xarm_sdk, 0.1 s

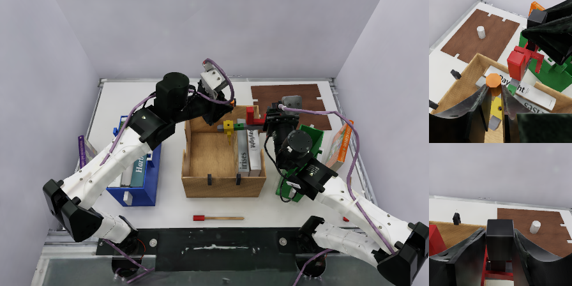R 313 -171 342, 100 3 7, 2 -100 8, 26. L 306 -30 368, 48 -85 -22, -87 -49 -1, 14. Camera -162 15 944, 51 -1 -86, -1 -100 0
right.set_servo_cartesian([313.4, -170.9, 342.2, 47.9, -83.7, 133.6])
right.set_gripper_position(256)
left.set_servo_cartesian([305.9, -30.3, 368.5, -176.5, -77.4, -63.8])
left.set_gripper_position(140)

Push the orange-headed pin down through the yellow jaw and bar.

right.set_servo_cartesian([311.5, -175.0, 358.9, 6.8, -82.5, 173.5])
right.set_gripper_position(0)
left.set_servo_cartesian([305.0, -26.3, 357.1, -176.5, -75.1, -63.2])
left.set_gripper_position(0)
